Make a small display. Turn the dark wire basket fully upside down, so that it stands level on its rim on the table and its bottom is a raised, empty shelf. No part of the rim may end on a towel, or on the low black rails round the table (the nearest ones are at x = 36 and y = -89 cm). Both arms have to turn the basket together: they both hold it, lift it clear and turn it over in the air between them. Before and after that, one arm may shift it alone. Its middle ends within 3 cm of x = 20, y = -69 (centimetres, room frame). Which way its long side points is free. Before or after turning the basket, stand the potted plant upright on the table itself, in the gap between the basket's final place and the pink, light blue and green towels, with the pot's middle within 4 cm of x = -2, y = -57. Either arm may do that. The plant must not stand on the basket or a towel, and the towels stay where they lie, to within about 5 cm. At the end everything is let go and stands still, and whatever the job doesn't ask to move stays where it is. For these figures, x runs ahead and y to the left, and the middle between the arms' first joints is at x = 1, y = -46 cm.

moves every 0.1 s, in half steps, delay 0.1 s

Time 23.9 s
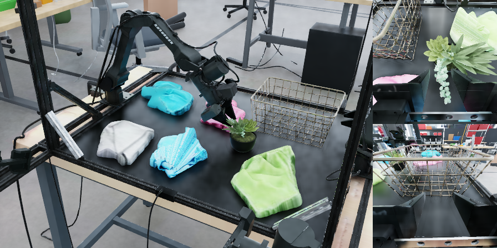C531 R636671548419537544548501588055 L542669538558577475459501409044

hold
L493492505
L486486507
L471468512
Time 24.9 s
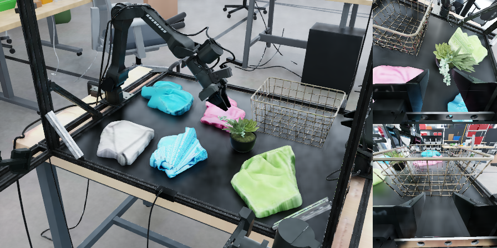C531 R636671548418537544548501588055 L541659549559570460471472409051

L574528608491494479500
L571534605509500471500
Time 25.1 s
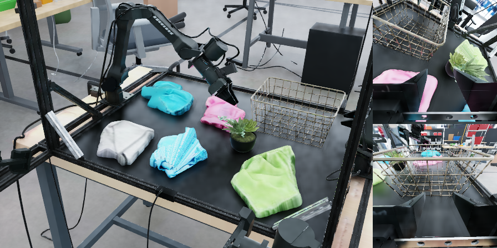C531 R636671548418537544548501588055 L548661560564563457473465410054

L571538605517504465500
L561534589523508461500
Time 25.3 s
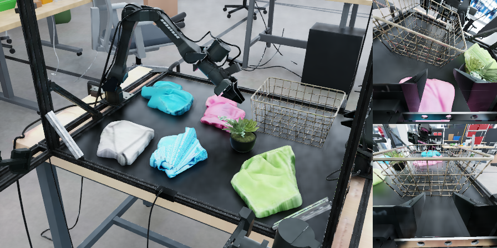C531 R636671548418537544548501588055 L555665570571557459470472409054

L552530571525512461500
L536520541522512469500
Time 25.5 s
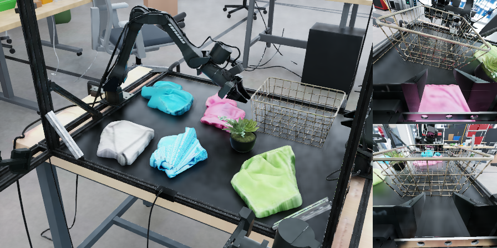C531 R636671548418537544548501588055 L561668579577550460463483408054

L521512518517512477500
L510506503509508487500
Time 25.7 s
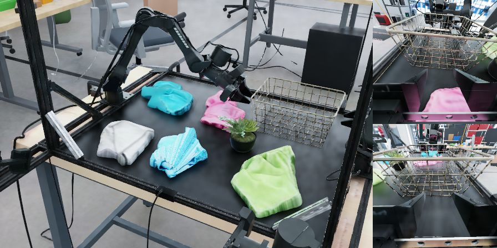C531 R636671548418537544548501588055 L565670582580545460458494409054

L506502502505504491500
hold
